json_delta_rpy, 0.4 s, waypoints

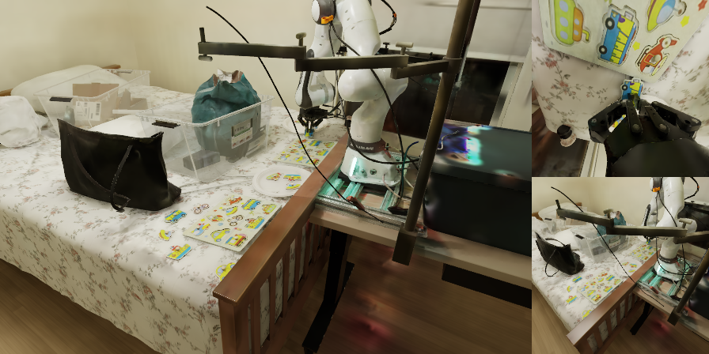R 369 -413 41, 12 -24 -96, 93 37 2, 11. Camera -228 1201 718, 41 -77 -49, -88 -47 0

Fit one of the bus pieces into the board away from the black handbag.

{"arm": {"position": {"x": -6.1, "y": 5.7, "z": 25.9}, "rotation": {"roll": 1.0, "pitch": 0.9, "yaw": -1.5}, "grip": 0.00}}
